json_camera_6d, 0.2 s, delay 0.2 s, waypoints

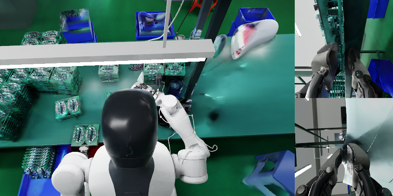R -67 -82 1042, -76 -51 41, 7 55 83, 8. L -429 337 1208, -5 -87 50, 0 50 87, 14. Camera 1216, 0 -50 -87
{"right": {"position": [-0.067, -0.082, 1.042], "rotation": [0.650, -0.659, 0.378, 0.074, 0.551, 0.831], "gripper": 0.008}, "left": {"position": [-0.429, 0.337, 1.208], "rotation": [0.999, -0.045, 0.026, 0.000, 0.498, 0.867], "gripper": 0.014}}

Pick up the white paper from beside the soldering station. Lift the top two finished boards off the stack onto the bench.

{"right": {"position": [-0.147, -0.095, 1.054], "rotation": [0.645, -0.663, 0.380, 0.067, 0.544, 0.836], "gripper": 0.000}, "left": {"position": [-0.430, 0.337, 1.208], "rotation": [0.999, -0.045, 0.026, 0.000, 0.500, 0.866], "gripper": 0.014}}
